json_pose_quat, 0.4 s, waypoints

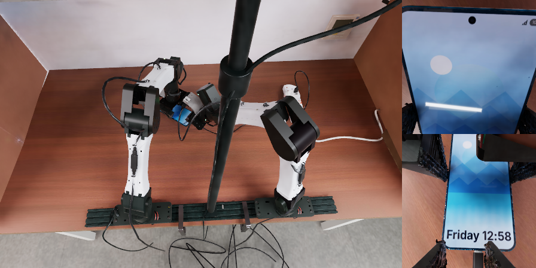R 359 72 99, 39 57 -72, 82 -58 -1, 27. L 423 138 64, -3 -1 -100, 81 -59 -1, 76. Camera -174 41 881, 50 -1 -87, -4 -100 -1
{"right": {"position": [0.359, 0.072, 0.099], "rotation": [0.177, -0.824, -0.425, -0.330], "gripper": 0.027}, "left": {"position": [0.423, 0.138, 0.064], "rotation": [0.000, 0.892, 0.452, -0.015], "gripper": 0.076}}

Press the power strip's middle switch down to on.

{"right": {"position": [0.330, -0.003, 0.116], "rotation": [0.171, -0.865, -0.362, -0.304], "gripper": 0.028}, "left": {"position": [0.423, 0.139, 0.059], "rotation": [-0.007, 0.892, 0.452, -0.008], "gripper": 0.063}}
